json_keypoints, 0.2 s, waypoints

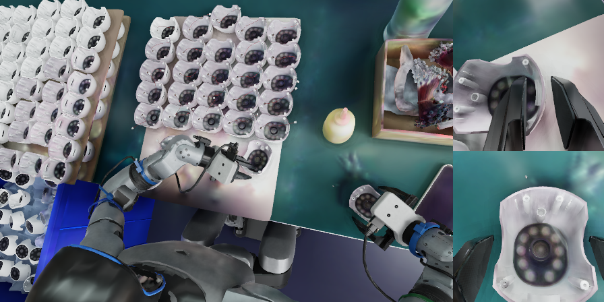R 186 -310 19, 37 61 -71, 85 -52 -1, 81. L 215 -46 36, -12 -77 -63, -93 31 -21, 20. Camera 168 -186 709, 12 29 -95, 17 -95 -27
{"right": {"points": [141.9, -383.2, 103.6, 142.8, -284.2, 19.2, 228.6, -336.7, 18.5]}, "left": {"points": [229.2, 46.2, 111.4, 196.7, -39.6, 31.6, 233.7, -52.0, 39.7]}}

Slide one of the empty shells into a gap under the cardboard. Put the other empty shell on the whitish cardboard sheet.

{"right": {"points": [142.1, -382.3, 102.8, 142.4, -282.8, 18.6, 229.2, -335.7, 17.7]}, "left": {"points": [228.1, 46.2, 109.9, 195.1, -39.7, 30.3, 232.4, -52.1, 38.4]}}
